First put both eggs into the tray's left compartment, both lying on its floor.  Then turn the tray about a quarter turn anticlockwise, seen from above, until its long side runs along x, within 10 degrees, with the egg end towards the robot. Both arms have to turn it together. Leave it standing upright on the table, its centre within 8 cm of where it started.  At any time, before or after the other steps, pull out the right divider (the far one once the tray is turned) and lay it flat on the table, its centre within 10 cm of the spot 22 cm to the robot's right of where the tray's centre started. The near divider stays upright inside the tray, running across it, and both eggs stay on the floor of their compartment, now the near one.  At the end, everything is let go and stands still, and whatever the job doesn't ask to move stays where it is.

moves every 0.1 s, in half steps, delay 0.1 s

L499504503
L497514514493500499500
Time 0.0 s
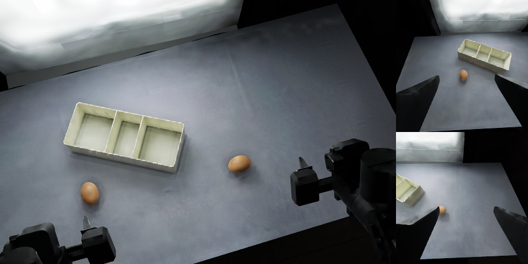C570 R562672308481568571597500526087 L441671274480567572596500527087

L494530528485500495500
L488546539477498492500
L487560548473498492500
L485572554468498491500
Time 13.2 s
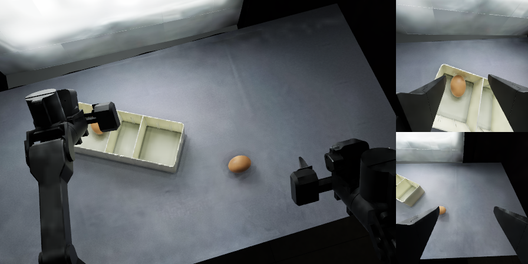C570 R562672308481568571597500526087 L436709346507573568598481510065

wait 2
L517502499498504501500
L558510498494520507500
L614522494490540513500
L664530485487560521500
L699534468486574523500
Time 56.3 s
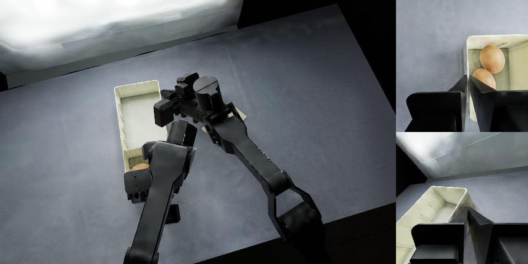C570 R477727366425541552566543562000 L475725301469595497482497598001

R490498502502496504500 L510500503499494498500
R492496501 L510500503
R496496500 L508500503
R497496499
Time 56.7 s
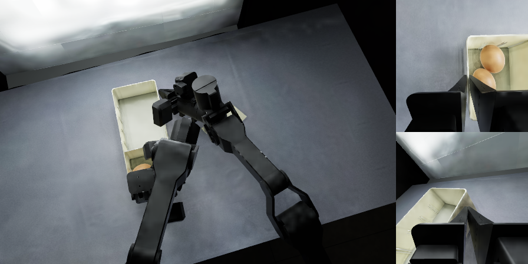C570 R476726366424539551565543563000 L476725301470595495477498597001

hold
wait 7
R507494501 L500500500502498499523
R518490506 L500498500502498499523
R522484506 L499488498502500499540
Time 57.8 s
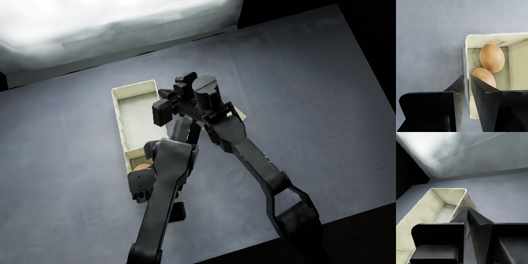C570 R476726366423539551564544563000 L477726302471596496478497597018

R527488508 L496476495503500501540
R527486508499502498540 L496470495504500500540
R524484505499502498540 L495472493504498500529
R519480503500502500540 L495472493504498500511
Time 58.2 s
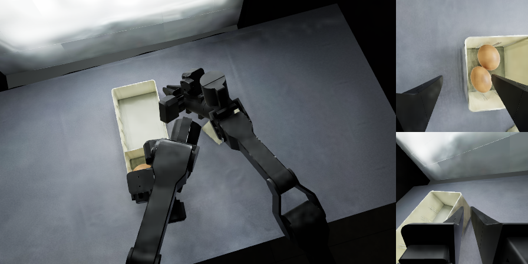C570 R480723367423539551564544563011 L477722301471596499478495597076

R519480503500502500540 L494472492504498500506
R515478500500500500537 L494472492
R514474498502500499523 L494474490504500500500
R509476496 L494472490
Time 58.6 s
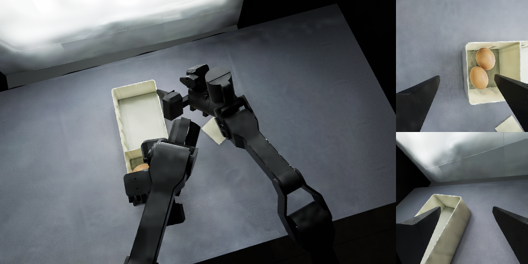C570 R483718367424539551564544562085 L477716300472596501478492597085

R509476496 L493474488503500501500
R507474495 L494472490
R509474496 L495474487
R506486500 L494482492
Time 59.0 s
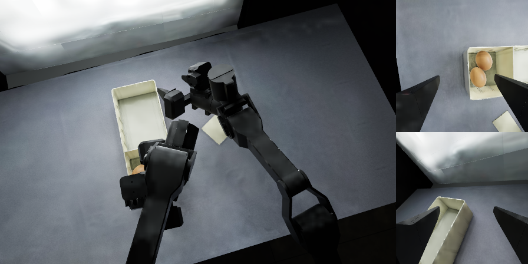C570 R484714366424539551564544563085 L476711298472596504478490597085

R503496501 L497492497
hold
hold
hold
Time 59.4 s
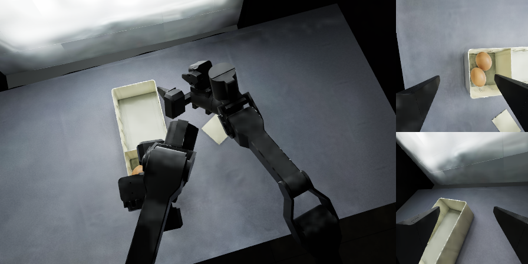C570 R484712366424539551564544563085 L476709297471596504478490597085

R503502501
hold
hold
hold
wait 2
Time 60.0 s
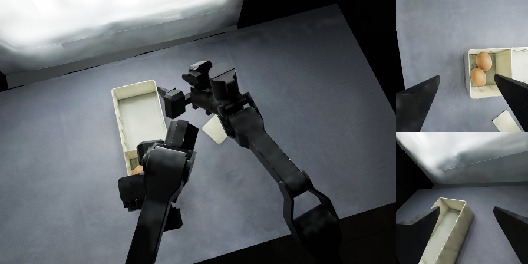C570 R484712365424539551564544563085 L476709297471596503478490597085

hold
hold
hold
hold
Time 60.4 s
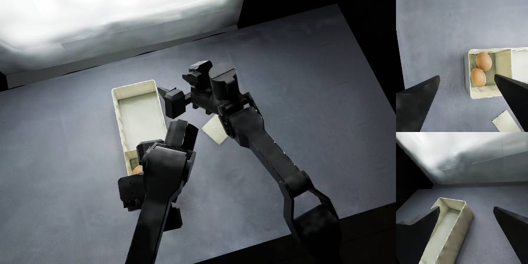C570 R484712366424539551565544563085 L476709297471596503478490597085

hold
hold
hold
hold
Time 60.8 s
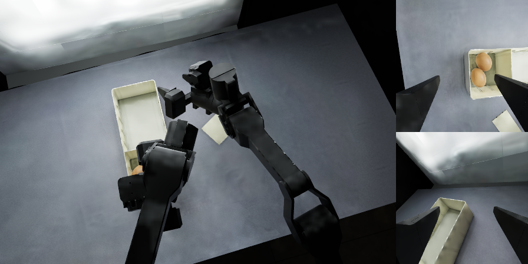C570 R485712366424539551565544563085 L476709297471596503478490597085

done
